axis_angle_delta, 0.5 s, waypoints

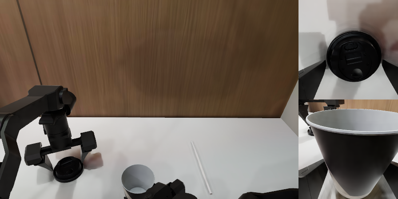R 365 30 33, 77 59 -23, 61 -80 -1, 70. L 466 250 31, 0 0 -100, 35 -94 0, 83. Camera 35 30 541, 84 -5 -53, -3 -100 4

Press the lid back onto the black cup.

right position: 0.0 0.0 0.1; rotation: -0.43 0.17 -0.89 0.2; gripper: 6.9
left position: 0.0 0.1 -1.0; rotation: -0.23 -0.43 0.87 0.4; gripper: 8.4
